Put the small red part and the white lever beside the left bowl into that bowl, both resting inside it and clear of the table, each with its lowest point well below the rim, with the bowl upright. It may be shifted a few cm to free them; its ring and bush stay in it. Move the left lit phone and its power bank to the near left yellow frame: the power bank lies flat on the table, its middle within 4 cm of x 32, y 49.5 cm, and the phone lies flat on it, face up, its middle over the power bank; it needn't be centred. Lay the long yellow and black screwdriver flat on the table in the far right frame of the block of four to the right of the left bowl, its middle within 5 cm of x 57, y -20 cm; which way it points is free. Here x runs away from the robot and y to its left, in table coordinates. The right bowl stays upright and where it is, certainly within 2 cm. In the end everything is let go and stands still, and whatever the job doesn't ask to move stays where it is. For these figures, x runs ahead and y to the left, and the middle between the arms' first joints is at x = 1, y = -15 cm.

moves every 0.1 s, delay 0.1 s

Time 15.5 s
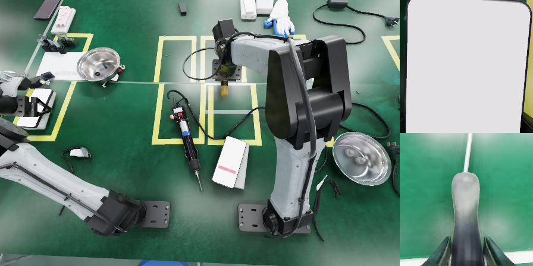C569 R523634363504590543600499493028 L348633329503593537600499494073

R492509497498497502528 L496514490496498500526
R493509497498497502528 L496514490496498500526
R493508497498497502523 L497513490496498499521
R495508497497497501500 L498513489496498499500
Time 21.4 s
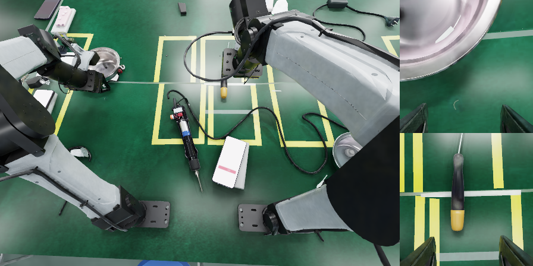C569 R527602343499587550600503496055 L410625347509593535598497483061

L515483511504497502500
L511483509504497502475
L509483509505497503475
L510483509505498503488
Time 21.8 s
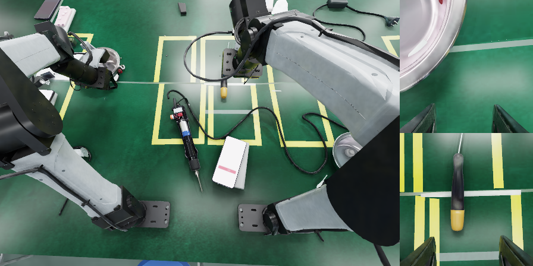C569 R527603343499587550600503496055 L415626349509593535598497483042

L509482508504498502500
L507482509504498502500
L506482509505498503500
L507482509505498503500
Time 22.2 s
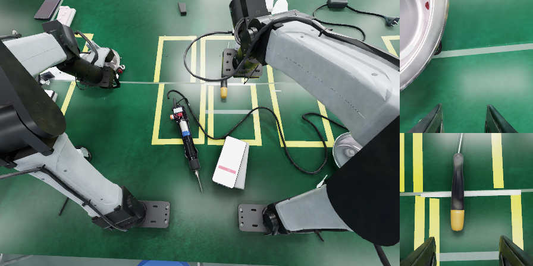C569 R527603343499587550600503496055 L419626350509593534598497483036

L507482509505498503500
L504482507504498502500
L501482506505498502500
L498482506505498503500
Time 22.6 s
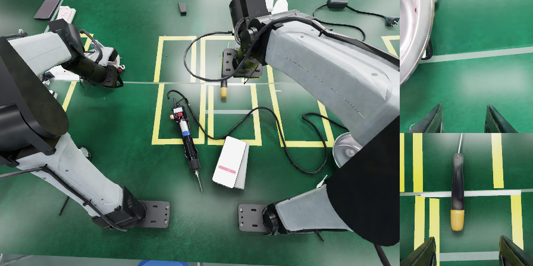C569 R527603343499587550600503496055 L421626351509593534598497483036

L498482506505498503500
L498482506505498503500
L499482506505498502500
L499484505504499502500
L500490503
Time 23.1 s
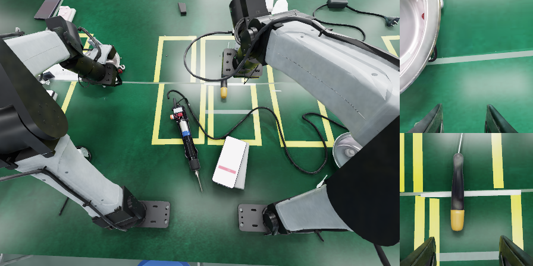C569 R527603343499587550600503496055 L421624352508593537599498484036

L500496503
L499499502
L499499502
L499499502
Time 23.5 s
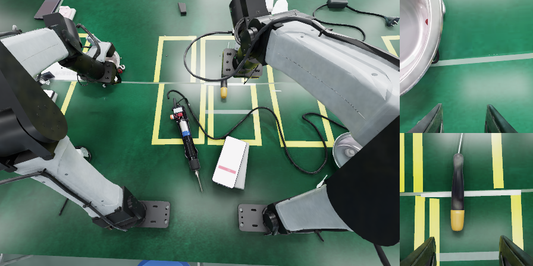C569 R527602343499587550600503496055 L421622352507592538599499484036

L499499502
L499499502
L499499502
L499499502
L499499502
L499499502
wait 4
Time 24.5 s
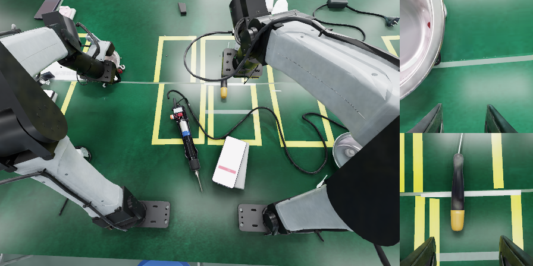C569 R527602343499587550600503496055 L421621353507592539599500484036

hold
L498516501
L496531502
L498535498
L497544494493500497500
L493544497492500497500
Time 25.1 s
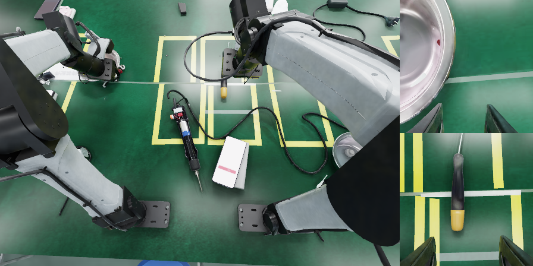C569 R527602343499587550600503496055 L419623357505590544599503484036

L489535503494500498500
L484522509496500498500
L481510513
L481508513
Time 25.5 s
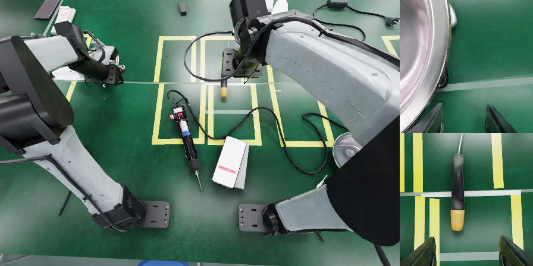C569 R527602343499587550600503496055 L416630361506591540599501484036

L482511511
L484514510497501498500
L488514505497500498500
L492514499497500498500
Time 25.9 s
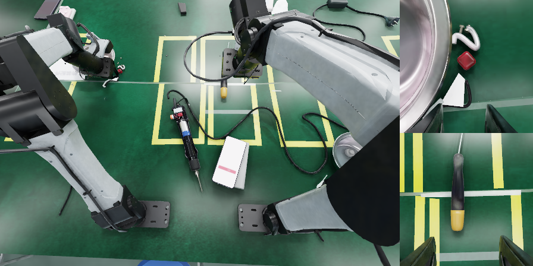C569 R527602343499587550600503496055 L412630366505591541599501484036

L495514495497500498500
L496514495497500498500
L490508482500499498500
L486503472501498498500
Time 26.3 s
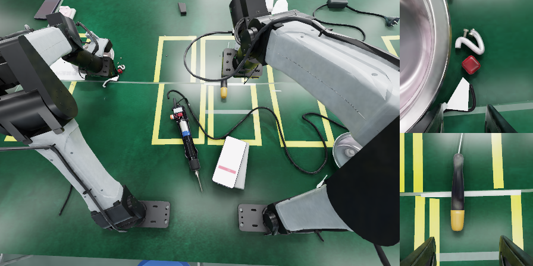C569 R527602343499587550600503496055 L412630366505591541599502484036

L487500467501498497500
L488486473507498498500
L491477483513498498500
L495479484513498497500
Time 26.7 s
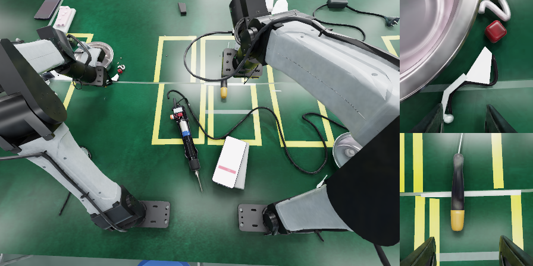C569 R527602343499587550600503496055 L405631359504589546599502489036

L497485483510498496500
L501492485506499496500
L503493487505499496500
L502492489506499497500
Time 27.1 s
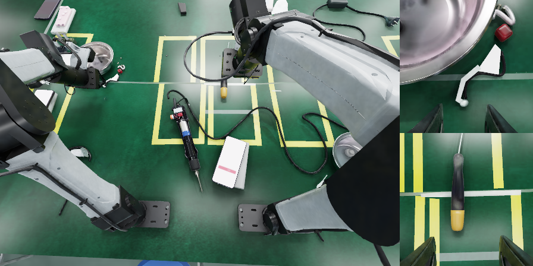C569 R527602343499587550600503496055 L402628356503584554600502491036

L501490488507499497500
L500490487506498497500
L500490487506498496500
L502492489505499496500
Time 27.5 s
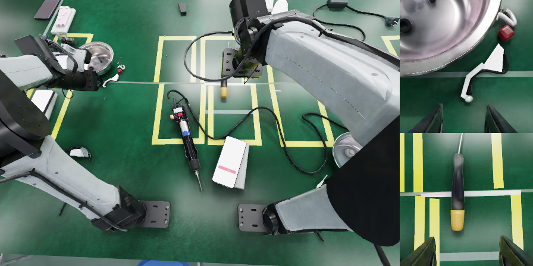C569 R527602343499587550600503496055 L400627355503581558600502492036

L504494491503499496500
L506495492502500497500
L506495493502500497500
L506495493
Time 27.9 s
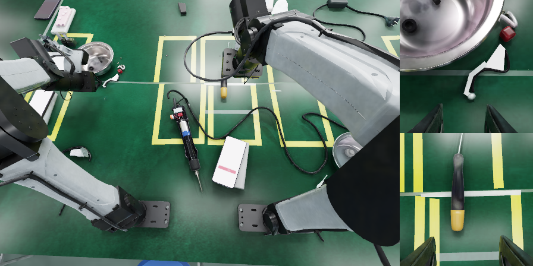C569 R527602343499587550600503496055 L400626354503580560600501493036

L505495493
L503495495
L502497497
L501500498
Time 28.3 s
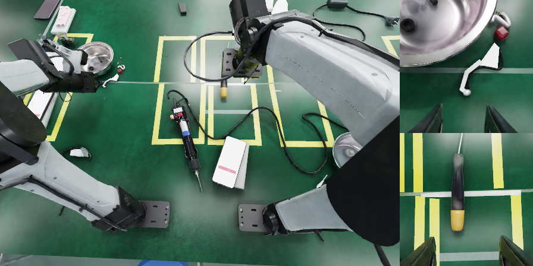C569 R527602343499587550600503496055 L401625352505579562600500493036

hold
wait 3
L500506503497502501500
L500511506494504501500
L499520510491507502500
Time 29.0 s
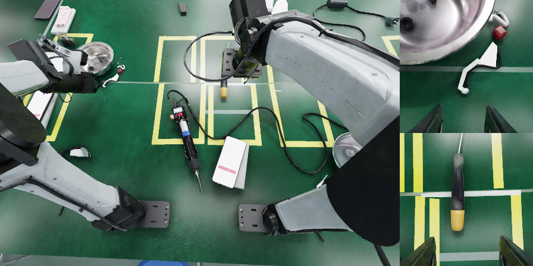C569 R527602343499587550600503496055 L401625352506579561600498493036

L497527518489510503500
L498535515490509503500
L500536513493507504500
L503528513496505504500
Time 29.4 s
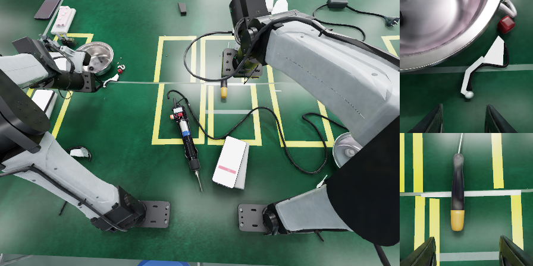C569 R527602343499587550600503496055 L400630354509584554599496488036

L503520516497504504500
L502516516498503503500
L501516514498503503500
L501518510498502502500
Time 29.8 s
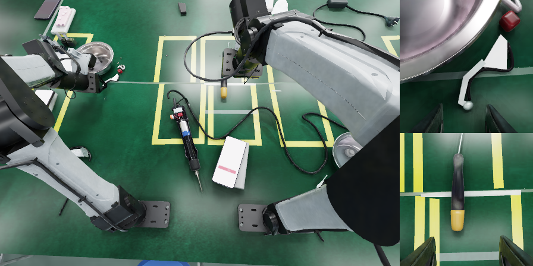C569 R527602343499587550600503496055 L401634356510584553599497486036

L501519509498502502500
L502517508497502502500
L503517506497502502500
L503516506497502502495
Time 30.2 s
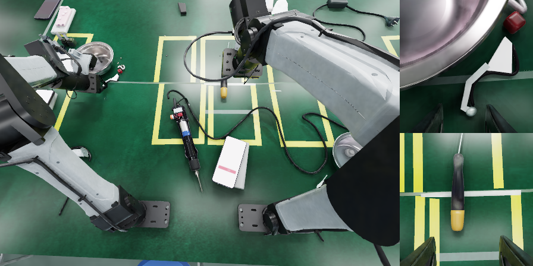C569 R527602343499587550600503496055 L400635357509584553599498486036

L503515506497502502495
L503516505497502502495
L503516505497502502495
L502513504497502502495
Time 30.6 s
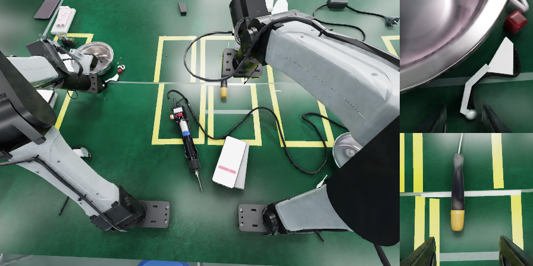C569 R527602343499587550600503496055 L401636358509584553599498485030

L500508503498501501495
L501507500498501500495
L502507498498500500495
L502507497498500499495
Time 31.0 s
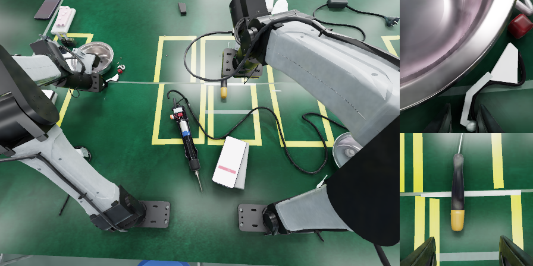C569 R527602343499587550600503496055 L400637359508585553599500484022

L503507497498500499495
L503507497498500499495
L504507497498500498495
L504507496498501498495
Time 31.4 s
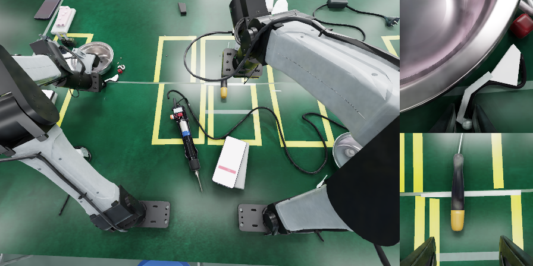C569 R527602343499587550600503496055 L400637359507585553599501485016

L504507497498501498495
L504507497498501498495
L504506496498500498495
L504507496498500498495
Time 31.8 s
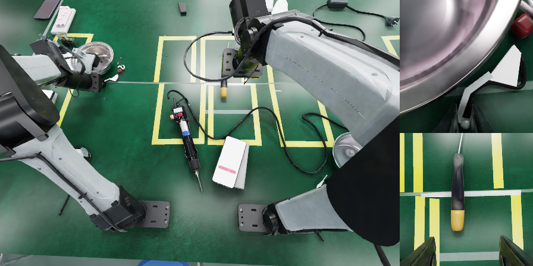C569 R527602343499587550600503496055 L400637360507585552599501484013

L504492497498500498508
L504478499
L503457501
L498437506503500501500
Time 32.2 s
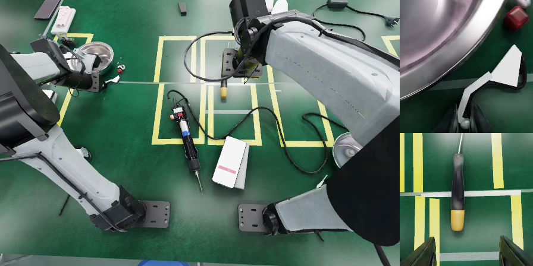C569 R527602343499587550600503496055 L402637357511588547599497484013

L493427511508500504500
L489421516512499506500
L490432513512499506500
L491443512512499506500
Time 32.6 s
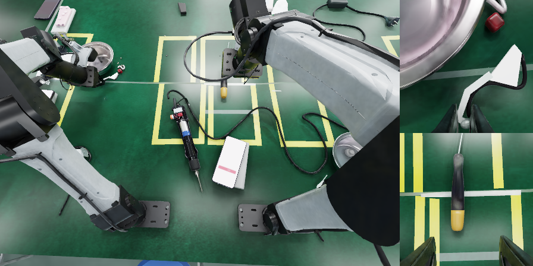C569 R527602343499587550600503496055 L403629356513590542598493484013

L492453510510499505500
L493457508509499505500
L493457509510499505500
L493459509510499505500
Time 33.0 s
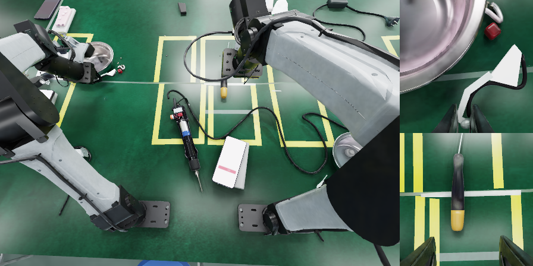C569 R527602343499587550600503496055 L403626357513589543598494484013

L493461508509499505500
L494468507508499504500
L496481504505499502500
L498495500
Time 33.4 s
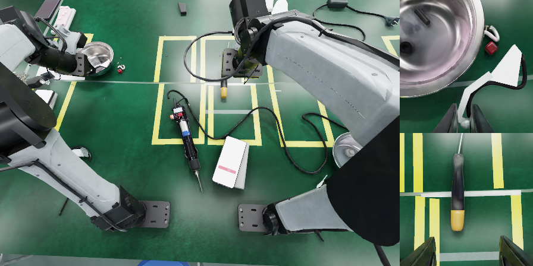C569 R527602343499587550600503496055 L402616359509586550599499483013

L499504499
L499505499
L500505499
L500505499
L500504499
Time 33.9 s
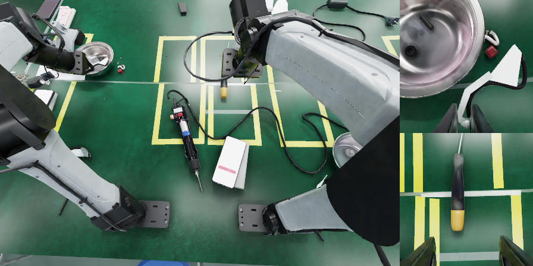C569 R527602343499587550600503496055 L401614360509585551599500484013

L501504499
L501504499
L501504499
L501504499
L501504499
L501504499
L501504499
L501504499
L501504499
L501504499
L496504508499496500500
L491503516499491500500
L483502528499485500500
L478499534498480501500
L478498537497477501500
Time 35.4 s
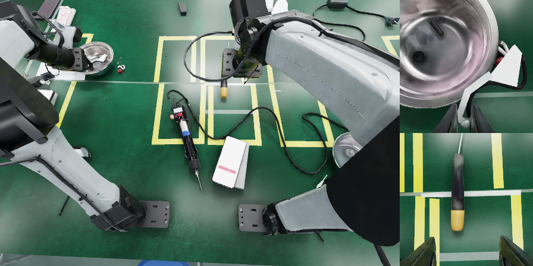C569 R527602343499587550600503496055 L398615365505585552600498493013

L477499537497476502500
L478511533498477502500
L481521526498480502500
L487521514497486502500
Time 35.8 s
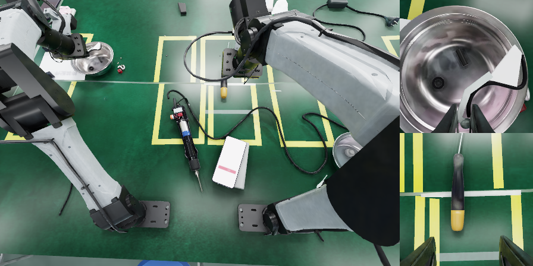C569 R527602343499587550600503496055 L392616377495586551599498513013

L491521507497491502500
L494517504499495503500
L495514505500497504500
L498517500498498502500
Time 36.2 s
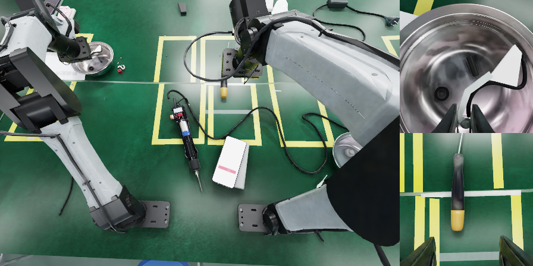C569 R527602343499587550600503496055 L389622381491585552598498521013

L501521497496498501500
L501522497496498502500
L501523497495499501500
L501523497495499501500
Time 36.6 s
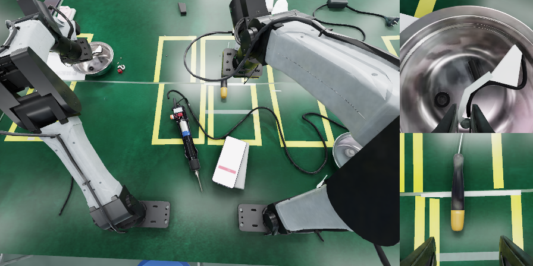C569 R527602343499587550600503496055 L389624381490585552598498522013

L501522498496499502500
L501520498496499502500
L501519497496499502500
L502517497496499502500
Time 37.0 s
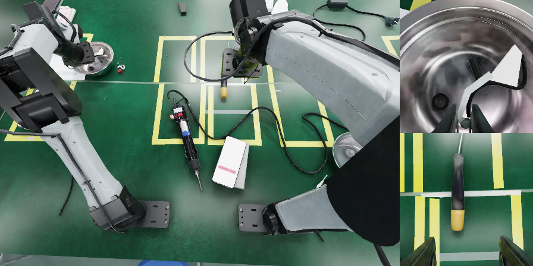C569 R527602343499587550600503496055 L389627382490585552598498522013

L502516496496499501500
L502515496495499501514
L502513497496499502513
L501513497496499502507
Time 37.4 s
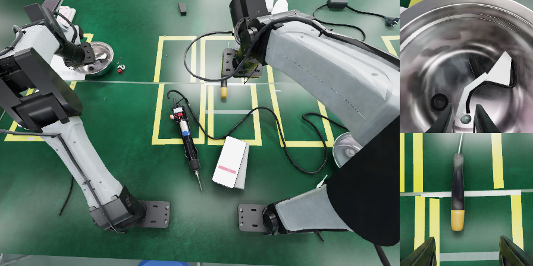C569 R527602343499587550600503496055 L389628382490585551598498522022

L501511497496499501500
L500508497
L499504498
hold
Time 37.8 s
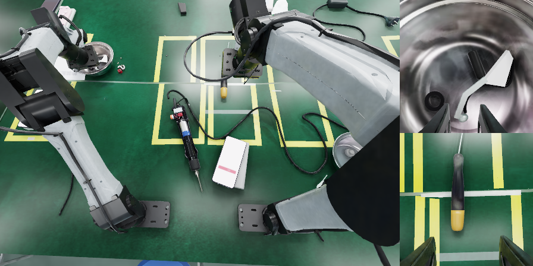C569 R527602343499587550600503496055 L390632381490587548597499523026

L499496501
L500496501
L500496502
L500496502
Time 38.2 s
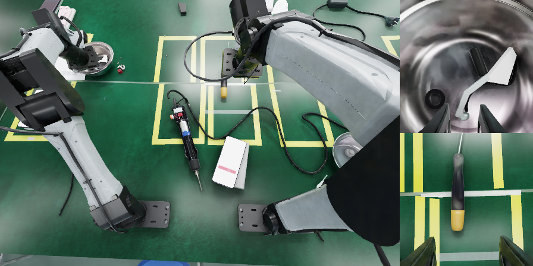C569 R527602343499587550600503496055 L390632380489587547597499523026

L499496502
L499496502
L499496502
L499497502
L499497501
L499497501
hold
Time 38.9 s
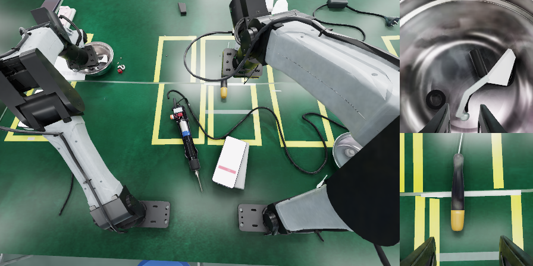C569 R527602343499587550600503496055 L390632381489587548597499523026

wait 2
L499485502502500501500
L499471504504500502500
L501454506507499503500
L504441506509498504500
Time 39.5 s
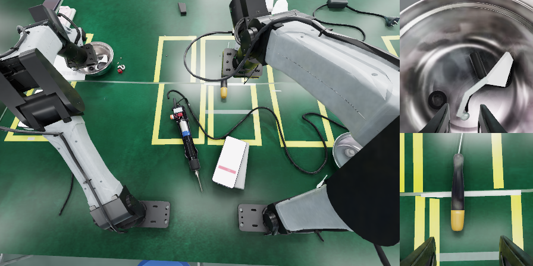C569 R527602343499587550600503496055 L389630381489587548597500523026

L518445499511494505500
L531448493513490506500
L537462484510488504500
L539480479507486502506
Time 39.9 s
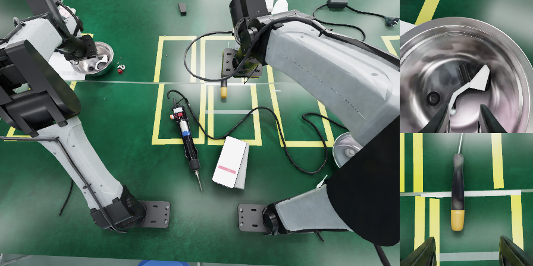C569 R527602343499587550600503496055 L395619382482580557596502528026

L536494475506484502506
L533499472505483501500
L531498473505483502500
L526494477507484502500
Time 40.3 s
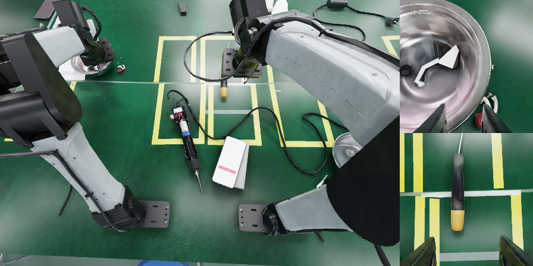C569 R527602343499587550600503496055 L409619377474577559592502539031

L520493479507485502500
L515493480505487502500
L509493483504489502500
L503495487504492502500
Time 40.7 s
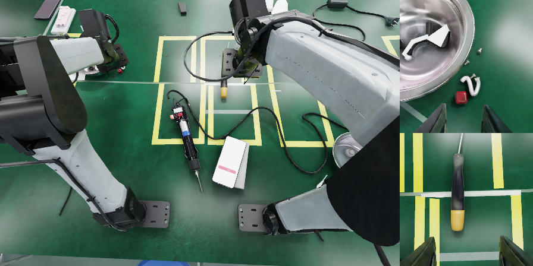C569 R527602343499587550600503496055 L418621373466574558587501549031

L500496490504494502500
L499498490502496501500
L500500491502497501500
L501501492
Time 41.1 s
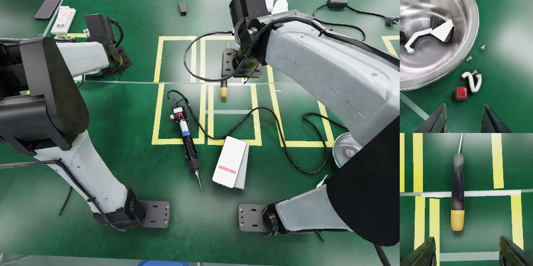C569 R527602343499587550600503496055 L418622372463572558585501553031

L502504491
L502506490
L502505491
L501504491
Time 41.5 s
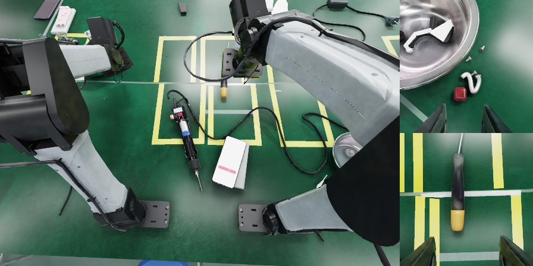C569 R527602343499587550600503496055 L418623372462571559584500554031

L501503491
L501503491
L501503491
L501502492
L501499494
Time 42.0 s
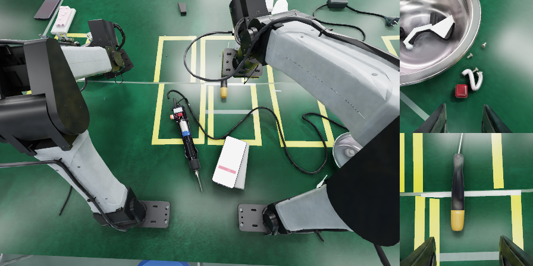C569 R527602343499587550600503496055 L418625371462571559584500554031

L500495497
L500493499
L499492500
L500493501
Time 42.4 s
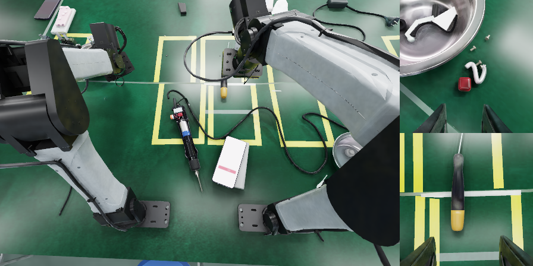C569 R527602343499587550600503496056 L419626369461572558584501555031

L500496500
hold
hold
hold
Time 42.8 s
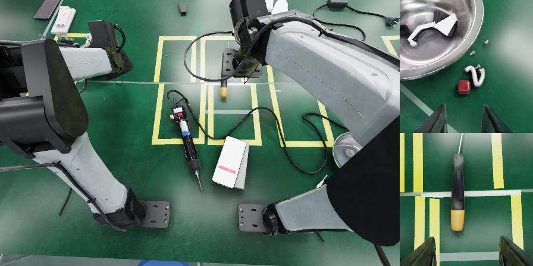C569 R527602343499587550600503496056 L419624370461571559584501555031

hold
L496514506500499500500
L492527512500497500500
L492530509498497500500
L490541508495498499500
L489537512497498499500
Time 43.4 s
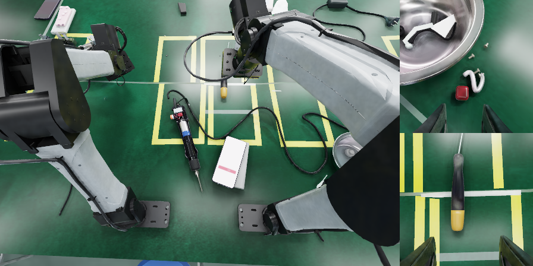C569 R527602343499587550600503496056 L418628371460570559583500556031

L488529517
L486524516
L486518514
L486515512
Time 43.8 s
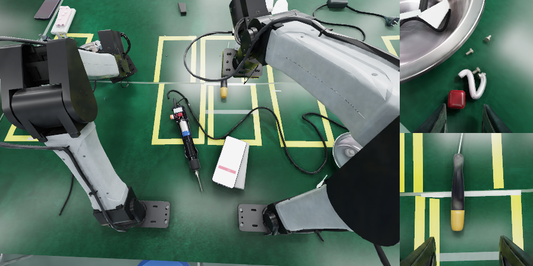C569 R527602343499587550600503496056 L417634375460571558583501556031

L488514509
L490515507
L491515505
L491514505
